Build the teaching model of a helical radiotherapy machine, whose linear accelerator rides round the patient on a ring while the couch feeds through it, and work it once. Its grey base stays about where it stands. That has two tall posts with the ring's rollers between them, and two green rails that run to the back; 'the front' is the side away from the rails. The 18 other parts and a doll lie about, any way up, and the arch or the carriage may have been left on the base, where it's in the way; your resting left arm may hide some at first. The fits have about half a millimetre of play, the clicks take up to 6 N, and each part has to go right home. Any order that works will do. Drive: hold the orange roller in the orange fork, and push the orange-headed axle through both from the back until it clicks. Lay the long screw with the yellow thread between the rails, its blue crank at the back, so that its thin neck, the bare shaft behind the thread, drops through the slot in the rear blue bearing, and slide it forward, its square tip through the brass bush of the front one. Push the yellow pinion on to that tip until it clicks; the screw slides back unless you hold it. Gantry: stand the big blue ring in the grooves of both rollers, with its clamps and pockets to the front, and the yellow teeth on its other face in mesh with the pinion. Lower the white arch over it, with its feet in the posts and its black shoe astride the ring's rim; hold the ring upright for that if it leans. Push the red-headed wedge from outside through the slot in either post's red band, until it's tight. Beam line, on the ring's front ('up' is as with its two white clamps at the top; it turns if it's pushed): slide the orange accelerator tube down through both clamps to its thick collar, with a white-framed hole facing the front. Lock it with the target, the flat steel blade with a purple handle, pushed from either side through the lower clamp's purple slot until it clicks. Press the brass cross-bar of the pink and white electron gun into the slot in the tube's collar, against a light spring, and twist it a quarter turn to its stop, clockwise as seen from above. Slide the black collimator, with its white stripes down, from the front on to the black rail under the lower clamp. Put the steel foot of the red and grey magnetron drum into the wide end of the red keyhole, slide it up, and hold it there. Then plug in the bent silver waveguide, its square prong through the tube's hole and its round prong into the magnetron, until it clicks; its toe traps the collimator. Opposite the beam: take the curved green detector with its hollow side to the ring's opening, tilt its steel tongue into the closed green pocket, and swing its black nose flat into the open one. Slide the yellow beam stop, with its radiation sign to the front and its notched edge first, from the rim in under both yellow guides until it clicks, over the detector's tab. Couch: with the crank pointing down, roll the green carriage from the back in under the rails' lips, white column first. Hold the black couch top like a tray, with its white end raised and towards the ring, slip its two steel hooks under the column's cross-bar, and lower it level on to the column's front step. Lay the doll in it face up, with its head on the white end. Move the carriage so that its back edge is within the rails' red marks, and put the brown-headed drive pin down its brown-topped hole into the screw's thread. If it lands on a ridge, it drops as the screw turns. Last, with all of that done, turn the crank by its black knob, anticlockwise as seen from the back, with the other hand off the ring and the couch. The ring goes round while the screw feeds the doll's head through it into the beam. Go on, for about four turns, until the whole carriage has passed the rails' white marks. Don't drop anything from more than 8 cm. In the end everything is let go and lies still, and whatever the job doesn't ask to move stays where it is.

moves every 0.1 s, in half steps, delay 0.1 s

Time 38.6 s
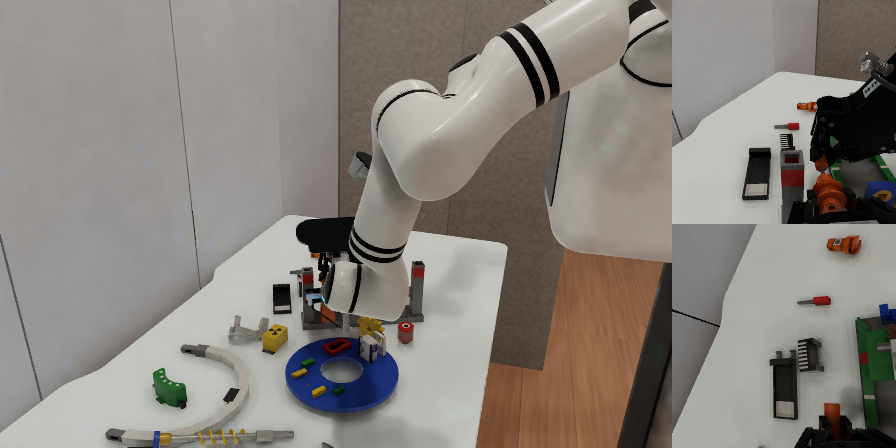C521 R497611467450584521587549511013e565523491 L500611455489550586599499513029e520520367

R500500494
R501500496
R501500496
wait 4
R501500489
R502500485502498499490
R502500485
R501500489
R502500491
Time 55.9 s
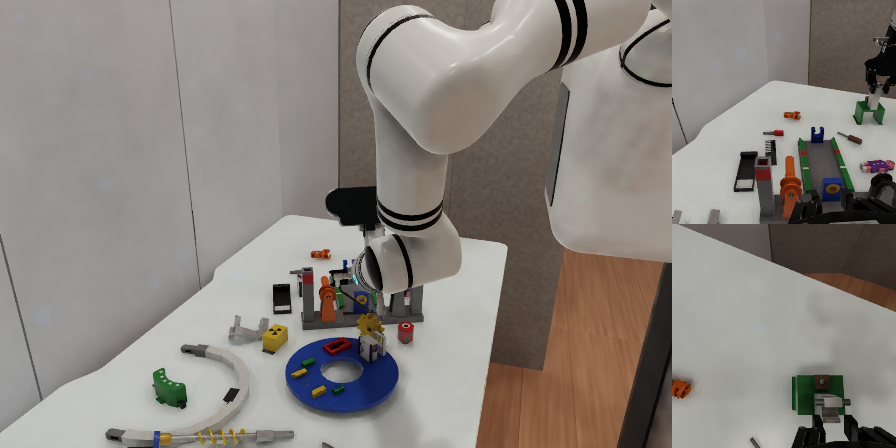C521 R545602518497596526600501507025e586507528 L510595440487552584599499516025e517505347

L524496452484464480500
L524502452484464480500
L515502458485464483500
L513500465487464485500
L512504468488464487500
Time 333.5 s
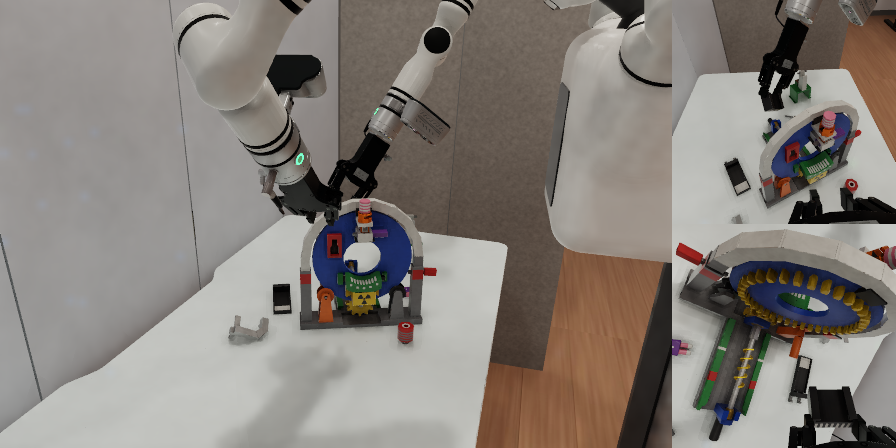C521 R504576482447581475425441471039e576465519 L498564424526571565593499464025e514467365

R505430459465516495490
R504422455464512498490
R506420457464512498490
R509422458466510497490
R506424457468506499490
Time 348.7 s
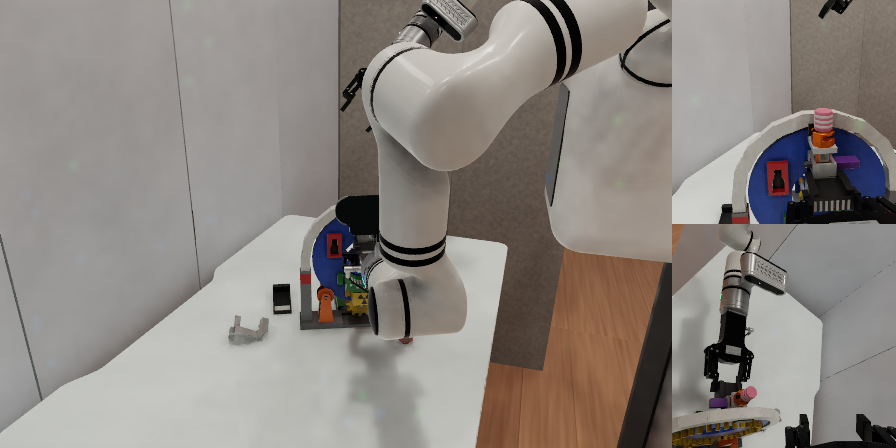C521 R511535465444561444422438511048e603461531 L515585443495527596600498506040e518511351

L500502500
hold
L500502500
L500500500
L498498501
L500498500
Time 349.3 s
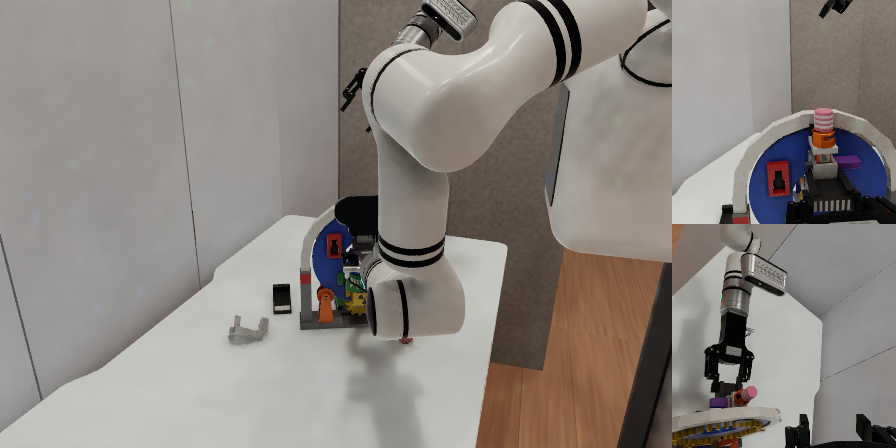C521 R511535465444561444422438511048e603461531 L515585443495527596600498506040e518511351

L499498498
L501496498
L502496499
L502498501
hold
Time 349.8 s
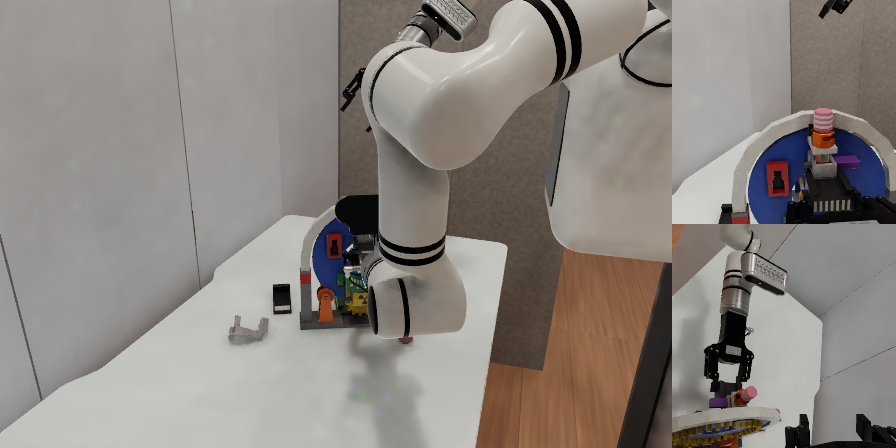C521 R511535465444561444422438511048e603461531 L515585443495527596600498506040e518511351

L502500501
hold
L501500504
L499500504
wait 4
L500500508
L500500516
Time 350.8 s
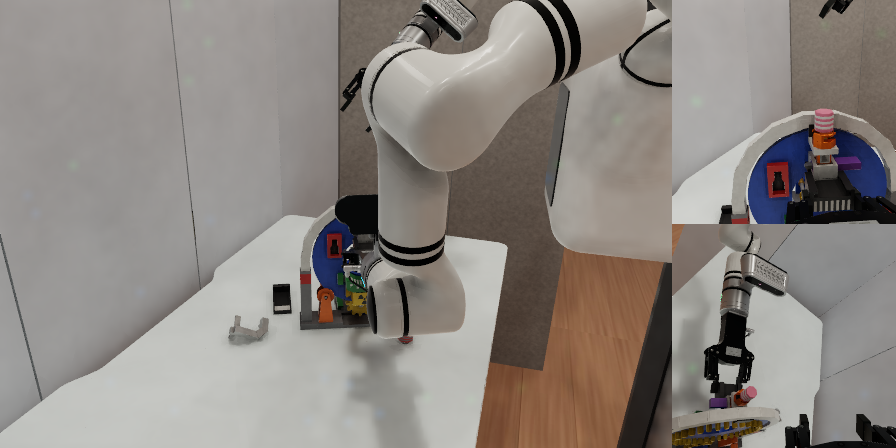C521 R511535465444561444422438511048e603461531 L515585444495527596600498506040e518511351

L500500521502498499490
L499500519
L501502510
L501500510
L499500513502500501490
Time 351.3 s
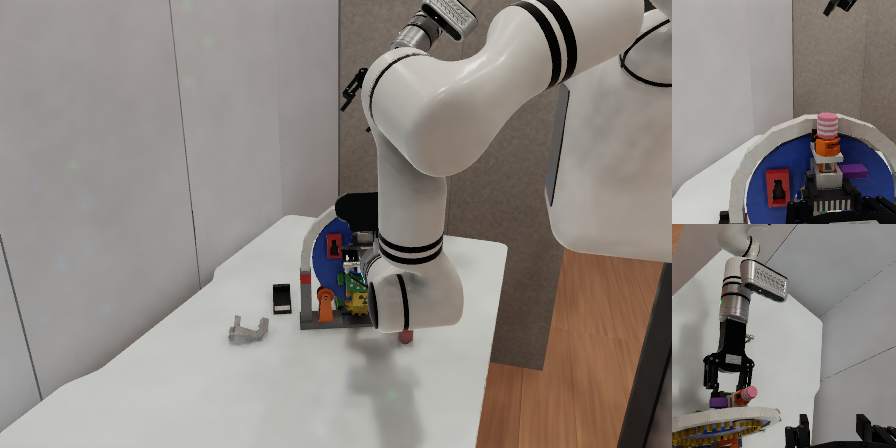C521 R511535465444561444422438511048e603461531 L515585448494526596600498507040e518512353

L501500512
L501500510
L501500510
L501500510
L502500508
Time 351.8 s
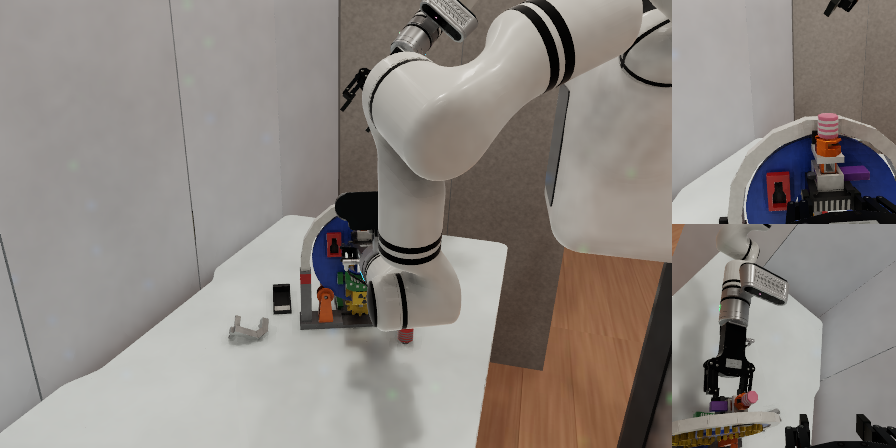C521 R511535465444561444422438511048e603461531 L515585450494525597600498507040e518513354

L501500504
hold
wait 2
L502500499498500499490
L501500496495502497490
L501500498
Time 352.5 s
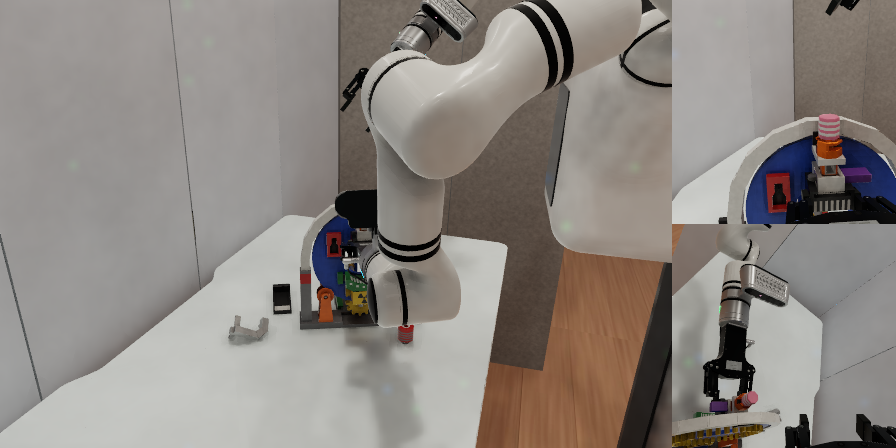C521 R511535465444561444422438511048e603461531 L515585450494526596600498507040e517513355

L500500500
L501500502498502501490
L499500502
L501500504498504501490
L501500504
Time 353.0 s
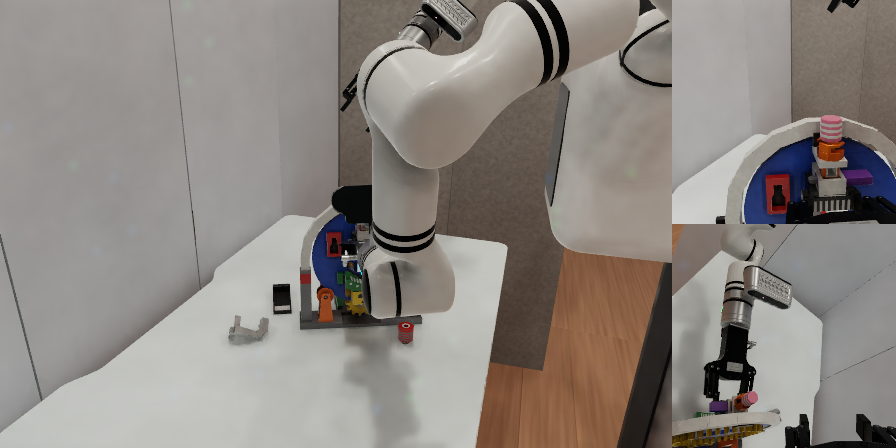C521 R511535465444561444422438511048e603461531 L515585451496528596600497505040e517511356

L501500504498500501490
L501500502
L501500502500496500490
L498500501500494500490
L500500500502494499490
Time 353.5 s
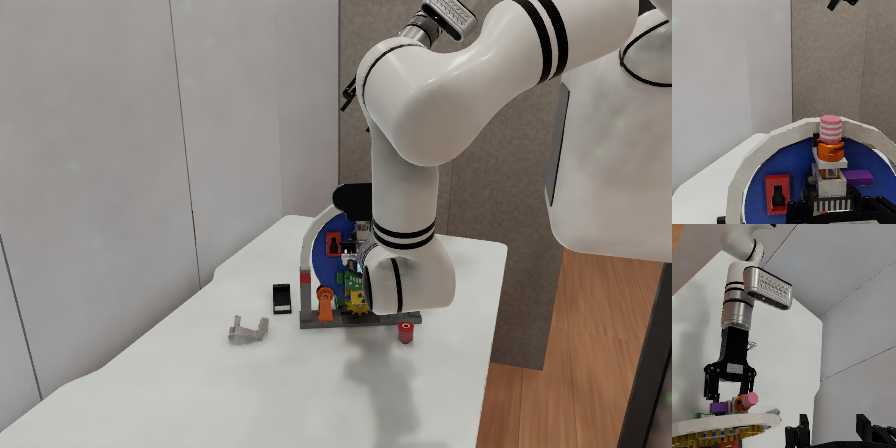C521 R511535465444561444422438511048e603461531 L515585452494528596600498507040e516511356

L498498501506496498490
L500498500506500498490
L501498502506504500490
L501498502502506501490
L502498499500508500490
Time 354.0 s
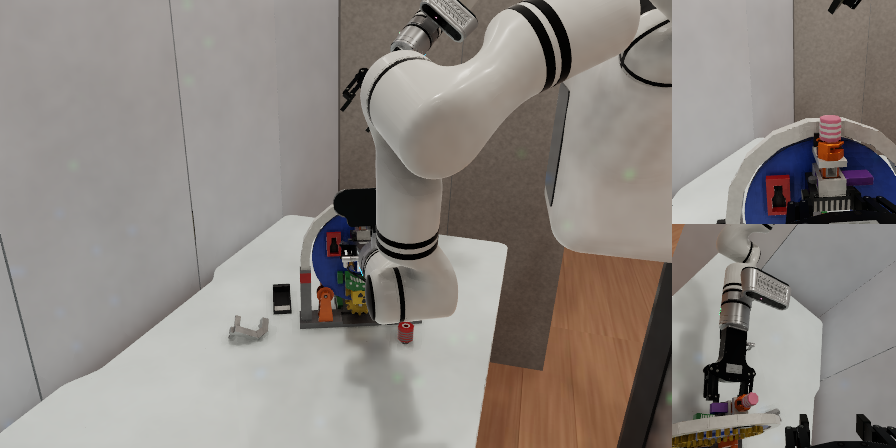C521 R511535465444561444422438511048e603461531 L515585452494525597600497507040e517513355

L502498501498502501490
L501498502496498501490
hold
hold
hold
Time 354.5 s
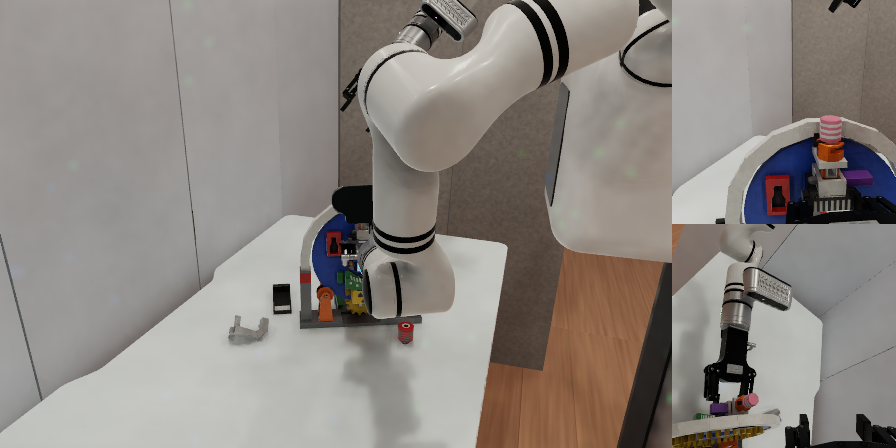C521 R511535465444561444422438511048e603461531 L515585452495527596600497506040e517512356

hold
L500498500500500500514
L500498500500500500509
L500498500501500502508
hold
hold
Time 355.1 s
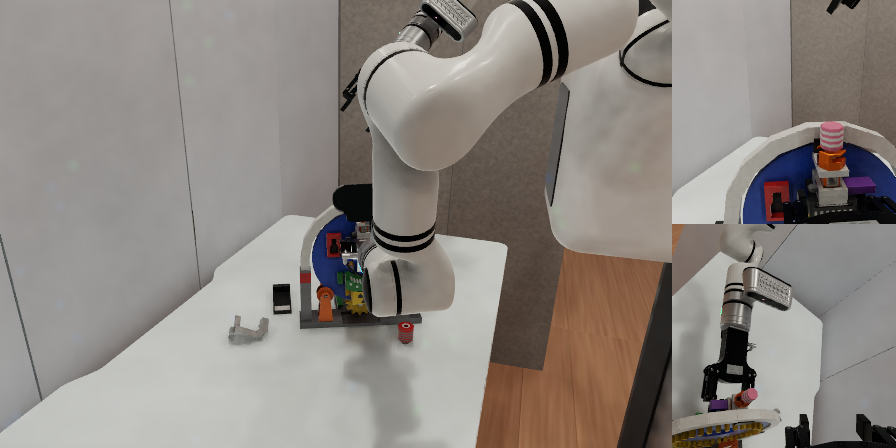C521 R511535465444561444422438511048e603461531 L515584452495527596600498506048e517511356

hold
L501498483
L500494471
L500496477
L499494482
L501494481
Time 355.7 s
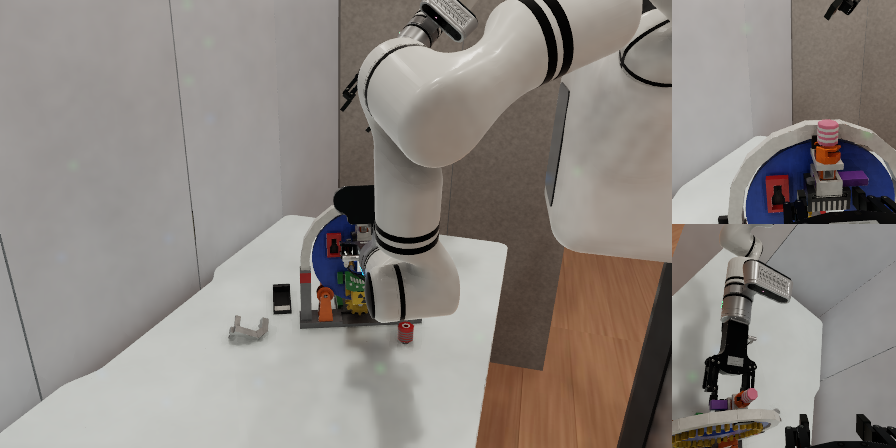C521 R511535465444561444422438511048e603461531 L515583448495527596600498506048e517510353

L498496480
L499496482
L501496483
L500496484
L500496484
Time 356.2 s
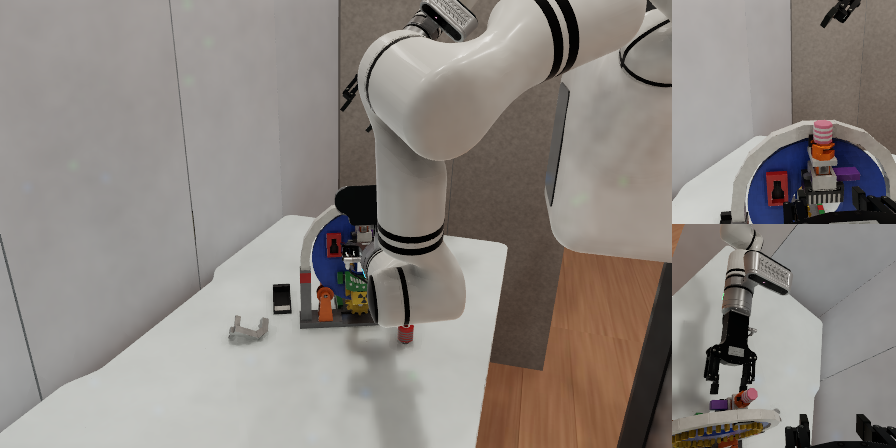C521 R511535465444561444422438511048e603461531 L515582444495527596600498506048e517509351

L501498487
L500500494
hold
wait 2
L494486479492498500500
L491470459484496500500
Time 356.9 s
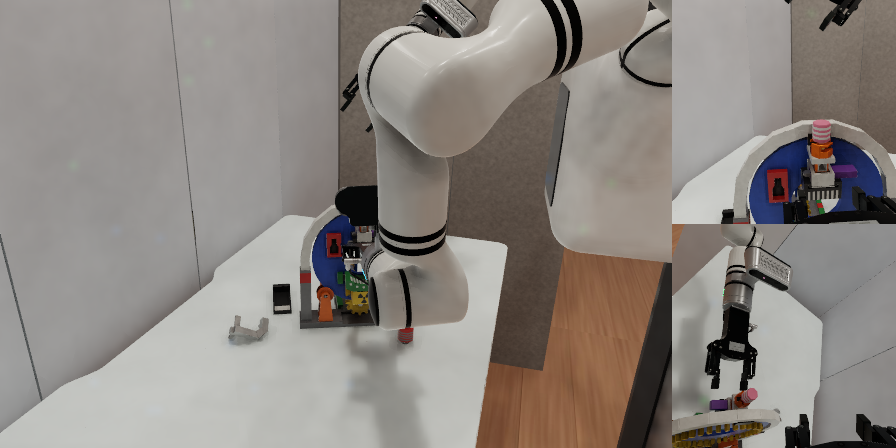C521 R511535465444561444422438511048e603461531 L516581442495528596600498506048e517506349

L470468446473494501500
L458476441468492503500
L450482439466490503500
L452484439466492503500
L464488460478494504500
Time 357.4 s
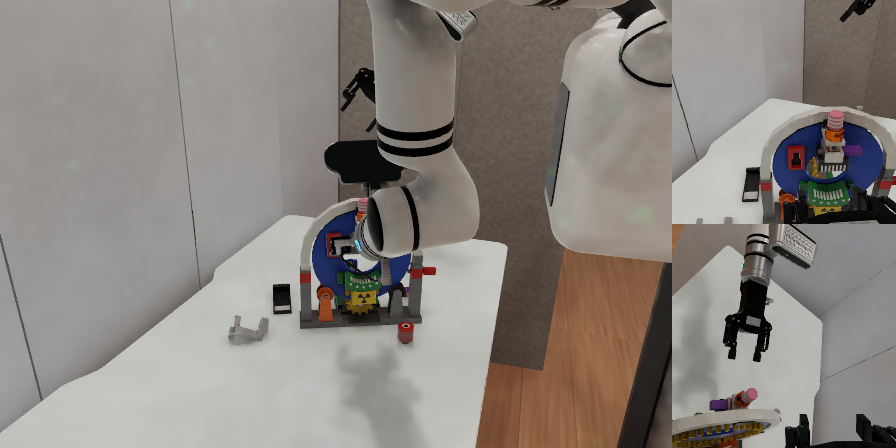C521 R511535465444561444422438511048e603461531 L510577428490551586599499512048e515484345

L463488463479496506500
L461496449471494502500
L462492461478496504500
L463490463478496504500
L461498449471494502500
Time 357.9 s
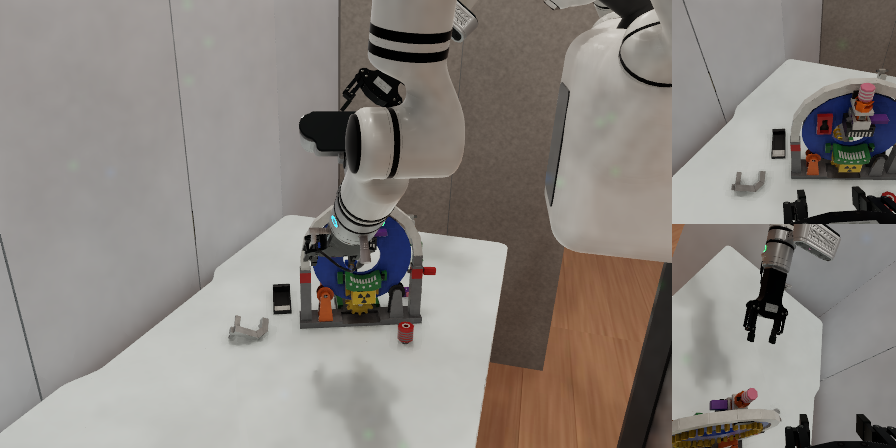C521 R511535465444561444422438511048e603461531 L501577415485569571598503518048e518467346

L464492462478498504500
L464492467478498504500
L458500454472496504500
L464496467478498504500
L471498477480500503500
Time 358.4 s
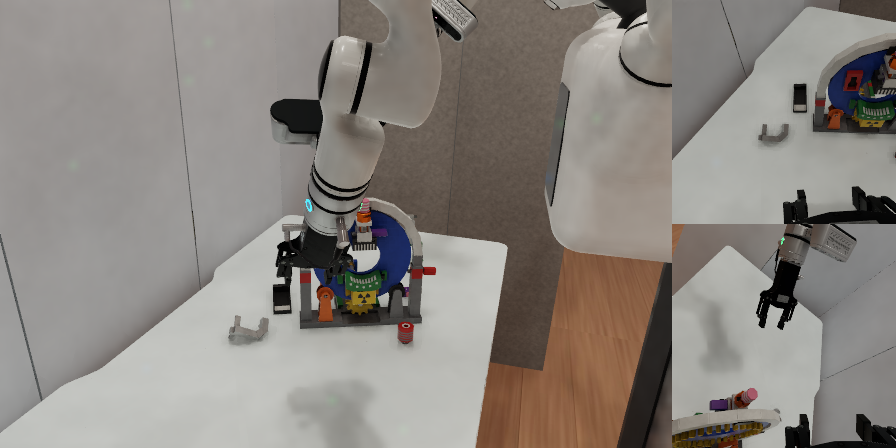C521 R511535465444561444422438511048e603461531 L492577404482582554597508521048e521457351

L472506475478498502500
L472506475478498504500
L485502492488502503500
L490508494490502501500e497498534
L490514493487500499500
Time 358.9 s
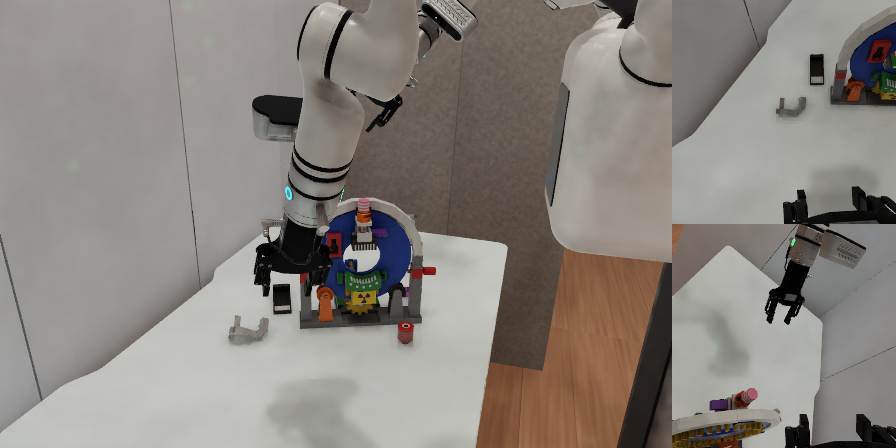C521 R511535465444561444422438511048e603461531 L486579397479589540597513523048e521453360

L491514498488500501500
L492512500490500501500
L495510497494500500500
L496510501
L499514502
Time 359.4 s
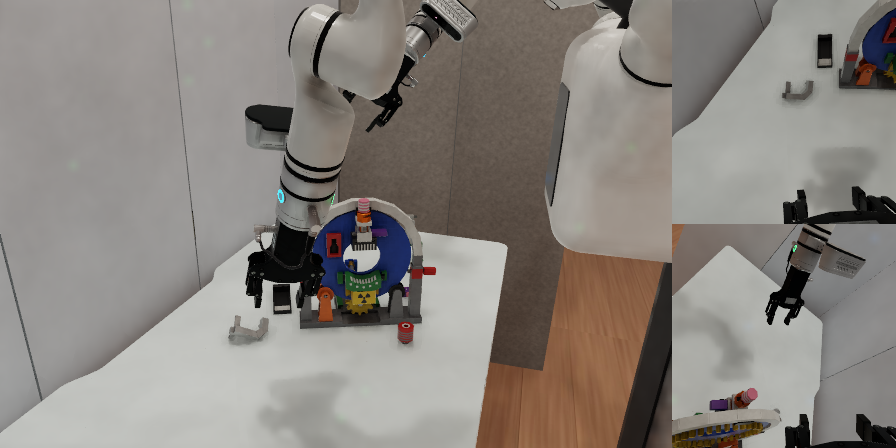C521 R511535465444561444422438511048e603461531 L485581396478592533596514523048e521454365

L498516501
L499514498
L500508500
L500504500
hold
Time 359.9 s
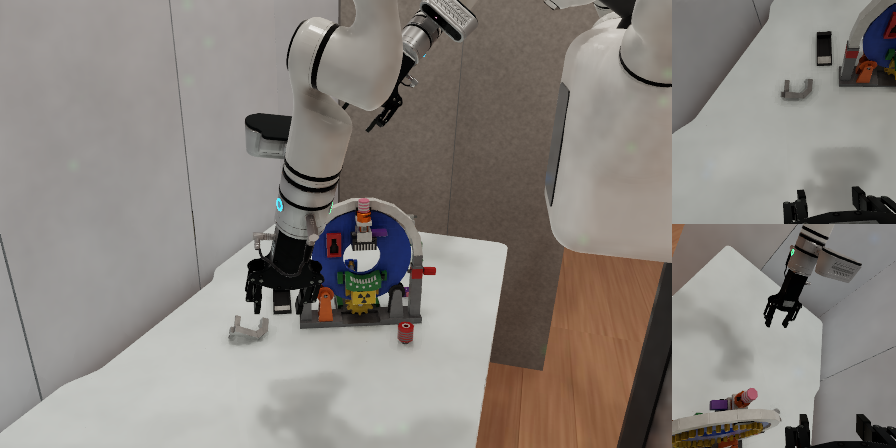C521 R511535465444561444422438511048e603460530 L484583396479592533596514522048e519456365

hold
R507502519507502496475
R516502535514504492475
R511522540519502493484
R504544536519502495500
